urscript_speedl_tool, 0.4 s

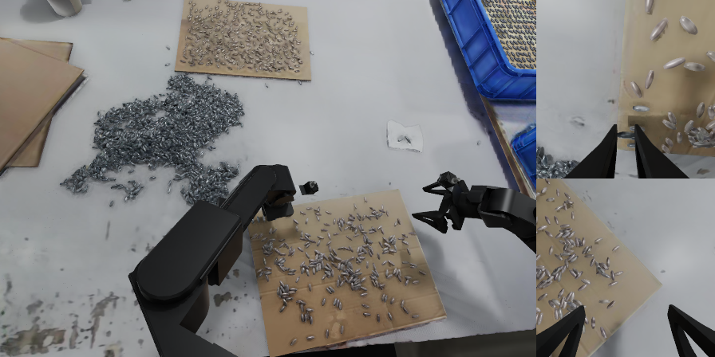R 458 706 261, -53 79 32, 51 -1 86, 80. L 84 777 258, 0 100 1, 28 1 -96, 17. Camera 820, 9 91 40, 100 -10 0

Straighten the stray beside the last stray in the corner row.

speedl(in_tool([0.000, 0.000, 0.000, 0.00, 0.00, 0.00]), a=5) # right
rq_move(51) # right
speedl(in_tool([-0.008, 0.003, 0.017, 0.00, 0.00, 0.00]), a=5) # left
rq_move(247) # left
